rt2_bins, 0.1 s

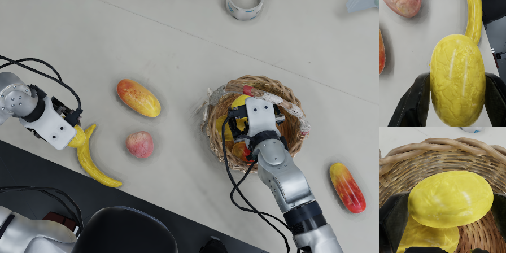R 388 -71 90, 70 46 -55, 57 -82 3, 70. L 199 244 99, -3 -39 -92, -94 33 -11, 43. Camera 113 -51 921, 22 9 -97, 37 -93 0

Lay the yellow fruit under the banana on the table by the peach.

0 117 129 137 128 122 134 160 128 128 128 128 128 128 255
